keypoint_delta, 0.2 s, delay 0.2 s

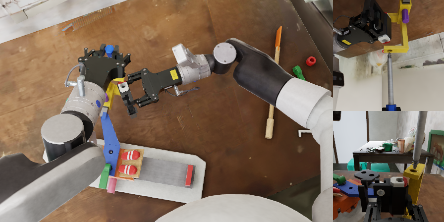R -93 835 292, -94 -1 -35, -35 -3 93, 46. L -115 639 310, 13 52 84, -99 1 14, 19. Camera 979, 0 96 28, 100 0 0

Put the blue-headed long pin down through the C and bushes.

R494499512484498541516501457 L500500500519499497481500503
